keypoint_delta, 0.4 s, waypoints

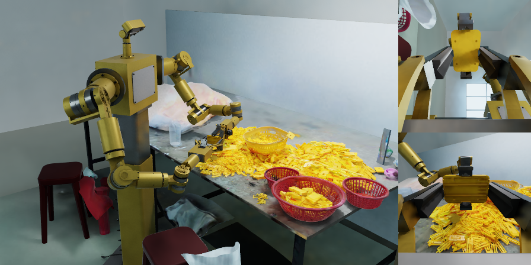R 75 689 1783, 39 -3 92, 92 1 -39, 72. L 75 690 1783, -40 0 -92, 0 -100 -1, 46. Camera 873, 0 34 94, 100 0 0

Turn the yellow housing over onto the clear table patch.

R500500500506500498493500503 L500500500500483500500517500
